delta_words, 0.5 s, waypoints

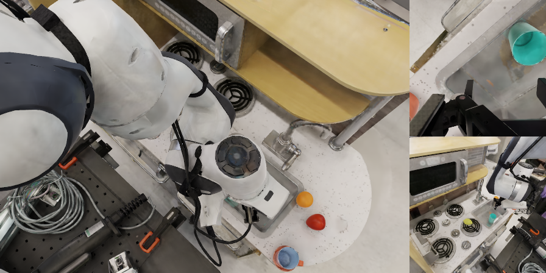R 107 837 165, 15 99 1, -13 1 99, 71. Camera 960, 0 93 37, 100 0 0

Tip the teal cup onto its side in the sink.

R left 26 down 18 away 35 ccw 8 tipleft 1 close 1
